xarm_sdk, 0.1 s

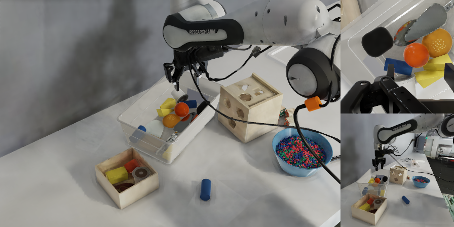R 694 8 144, -1 -4 -100, 26 96 -4, 63. Camera -175 748 993, 60 -47 -65, -61 -79 0
arm.set_servo_cartesian([694.2, 8.4, 144.2, -177.9, 0.2, 164.8])
arm.set_gripper_position(614)

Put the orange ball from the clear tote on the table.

arm.set_servo_cartesian([710.8, 13.0, 117.5, -180.2, 0.0, 164.7])
arm.set_gripper_position(611)
